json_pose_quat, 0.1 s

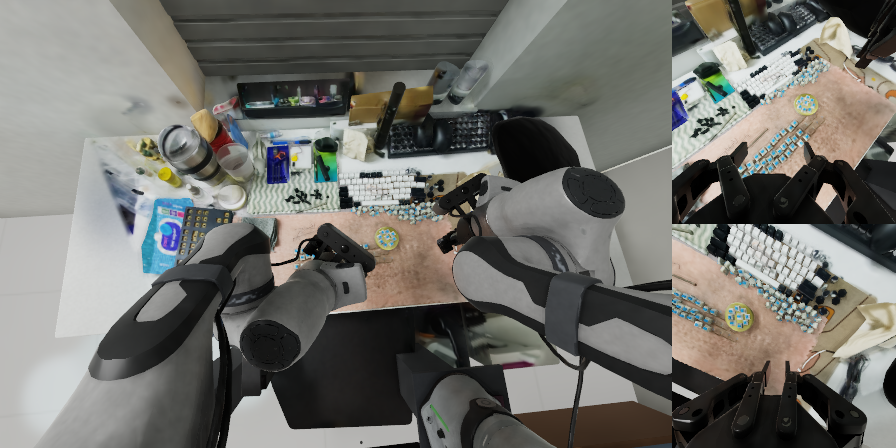R 393 -379 112, 0 -1 -100, 46 -89 1, 27. L 380 -113 106, 38 -35 -86, -67 -74 0, 88. Camera 320 -65 714, 21 -5 -98, -7 -100 4
{"right": {"position": [0.393, -0.379, 0.112], "rotation": [0.003, 0.972, 0.237, -0.001], "gripper": 0.027}, "left": {"position": [0.380, -0.113, 0.106], "rotation": [0.097, 0.899, -0.346, 0.249], "gripper": 0.088}}

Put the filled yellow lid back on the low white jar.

{"right": {"position": [0.378, -0.411, 0.136], "rotation": [-0.002, 0.972, 0.236, -0.004], "gripper": 0.026}, "left": {"position": [0.382, -0.157, 0.100], "rotation": [0.108, 0.892, -0.343, 0.273]}}
